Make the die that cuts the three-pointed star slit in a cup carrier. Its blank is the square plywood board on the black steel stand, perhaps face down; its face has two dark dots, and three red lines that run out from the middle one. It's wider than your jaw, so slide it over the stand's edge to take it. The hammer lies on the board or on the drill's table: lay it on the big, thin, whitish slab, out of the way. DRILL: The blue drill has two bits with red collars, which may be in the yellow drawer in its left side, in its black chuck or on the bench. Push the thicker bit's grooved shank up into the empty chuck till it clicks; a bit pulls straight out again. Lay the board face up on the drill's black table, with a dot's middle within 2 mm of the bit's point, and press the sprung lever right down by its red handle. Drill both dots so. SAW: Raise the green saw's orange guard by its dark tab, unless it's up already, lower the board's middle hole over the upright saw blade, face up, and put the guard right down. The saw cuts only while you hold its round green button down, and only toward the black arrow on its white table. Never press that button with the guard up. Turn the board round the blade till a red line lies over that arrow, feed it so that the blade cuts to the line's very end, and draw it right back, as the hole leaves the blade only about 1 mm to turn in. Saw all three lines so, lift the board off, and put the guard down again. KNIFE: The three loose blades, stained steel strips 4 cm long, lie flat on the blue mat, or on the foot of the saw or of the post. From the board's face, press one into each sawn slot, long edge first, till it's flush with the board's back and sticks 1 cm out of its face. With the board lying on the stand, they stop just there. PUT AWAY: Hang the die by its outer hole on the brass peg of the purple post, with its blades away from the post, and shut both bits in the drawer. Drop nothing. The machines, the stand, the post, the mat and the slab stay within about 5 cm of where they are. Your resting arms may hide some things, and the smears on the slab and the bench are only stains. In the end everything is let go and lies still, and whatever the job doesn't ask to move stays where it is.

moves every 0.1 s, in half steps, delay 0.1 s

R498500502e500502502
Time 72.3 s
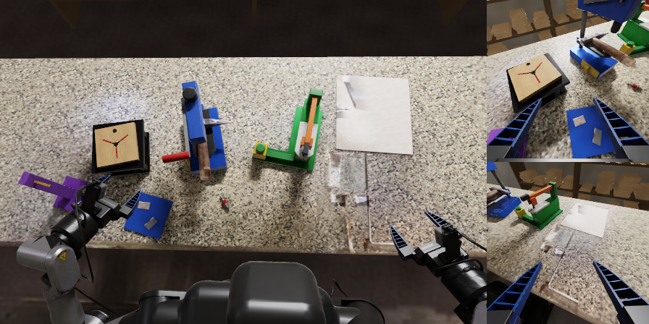C573 R608731274472558577594499535102e603696160 L403734302534559574591501458102e390728197

R489498511504498504500e504508504
R476494524509496509500e509518509
R463490536513494515500e514526517
R452486547516492521500e516534523
R443482556518490524500e521540530
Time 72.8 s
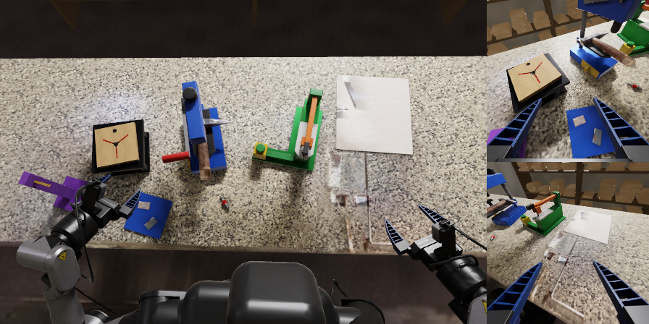C573 R603729279466550580593504537102e604700162 L403734302534559574591501458102e390728197

R433474562523488528500e521546536
R426468565523488530500e522550542
R418462566523486534500e523552550
R410454567523484536500e523554558
R406450567522484538500e522554566
